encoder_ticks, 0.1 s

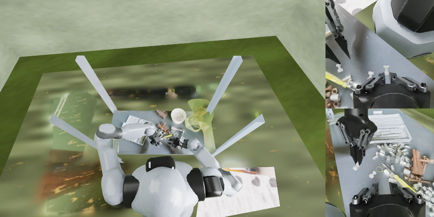R joints -67 55 2 96 4 -21 -38, 378 -70 68, 36 63 -68, 87 -49 0, 26. L joints -13 -67 91 -83 -6 2 48, 353 33 58, -20 -15 -97, -58 81 0, 11. Camera -5 -11 1400, 49 -3 -87, -9 -100 -2
1291,2675,2072,3137,2097,1813,1616,26,1898,1287,3086,1109,1978,2075,2594,11

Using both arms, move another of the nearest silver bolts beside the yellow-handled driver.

1287,2677,2057,3159,2089,1805,1614,27,1905,1306,3058,1095,1931,2151,2582,0
